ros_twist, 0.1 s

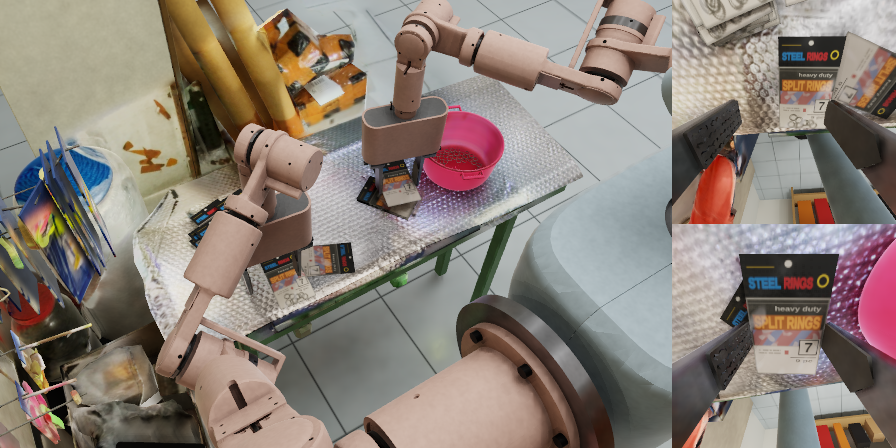R 526 -91 46, 0 0 -100, -27 -96 0, 67. L 455 220 48, -1 0 -100, -11 -99 0, 81. Camera -88 414 959, 51 -31 -80, -51 -86 0

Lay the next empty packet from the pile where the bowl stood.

right_twist: {linear: {x: -0.010, y: 0.028, z: -0.007}, angular: {x: -0.02, y: -0.06, z: 0.42}}
right_gripper: {position: 0.064}
left_twist: {linear: {x: 0.000, y: 0.000, z: 0.000}, angular: {x: 0.00, y: 0.00, z: 0.00}}
left_gripper: {position: 0.082}
